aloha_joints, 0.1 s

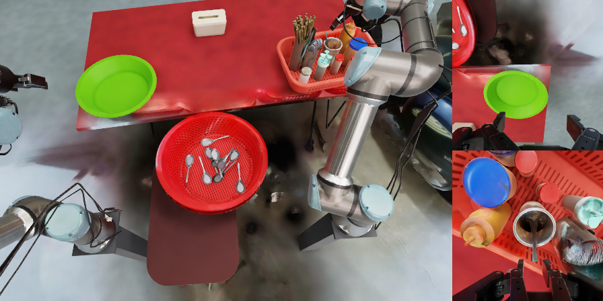R joints 70 -49 55 -108 -72 -58, 843 -572 210, 27 23 -93, -64 77 0, 32. L joints 73 -127 111 -103 -82 -16, 370 566 433, 51 1 -86, -2 100 0, 88. Camera -215 -16 1072, 45 -1 -89, -6 -100 -2
[1.273, -2.221, 1.940, -1.801, -1.423, -0.273, 1.00, 1.226, -0.848, 0.962, -1.879, -1.258, -1.005, 0.36]

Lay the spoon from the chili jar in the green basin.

[1.273, -2.221, 1.940, -1.801, -1.423, -0.273, 1.00, 1.227, -0.844, 0.960, -1.883, -1.257, -1.006, 0.36]
